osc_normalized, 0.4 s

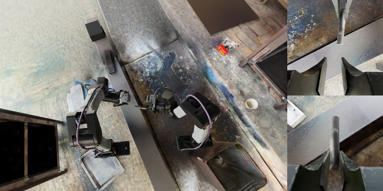R 242 18 368, 18 90 -40, 97 -23 -9, 18. L 276 139 447, -6 -79 -61, -99 13 -7, 28. Camera 40 44 1271, 31 -1 -95, -9 -100 -1

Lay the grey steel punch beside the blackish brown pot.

[-0.008, -0.008, -0.020, -0.009, 0.022, 0.006, 1.00, -0.003, -0.003, -0.001, 0.005, -0.005, -0.012, 0.36]
